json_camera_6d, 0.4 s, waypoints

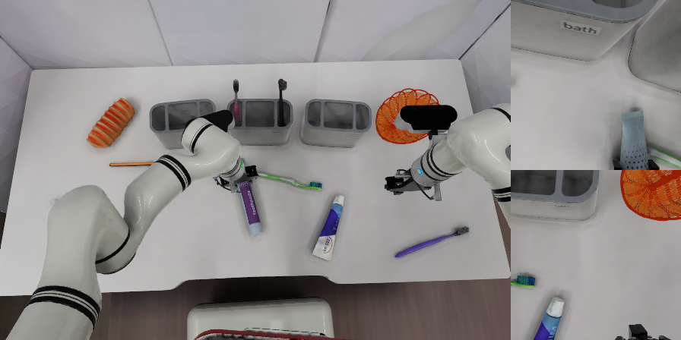R 310 44 790, -1 30 96, 100 -2 2, 0. L -31 27 889, 14 22 97, 96 -29 -7, 31. Camera 877, 1 -30 -95
{"right": {"position": [0.310, 0.044, 0.790], "rotation": [-0.019, -0.955, 0.295, 1.000, -0.015, 0.017], "gripper": 0.000}, "left": {"position": [-0.031, 0.027, 0.889], "rotation": [-0.263, -0.931, 0.253, 0.955, -0.288, -0.067], "gripper": 0.031}}

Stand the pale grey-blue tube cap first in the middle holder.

{"right": {"position": [0.310, 0.043, 0.790], "rotation": [-0.020, -0.955, 0.295, 1.000, -0.015, 0.017], "gripper": 0.000}, "left": {"position": [-0.029, 0.026, 0.880], "rotation": [-0.254, -0.933, 0.254, 0.958, -0.280, -0.069], "gripper": 0.000}}
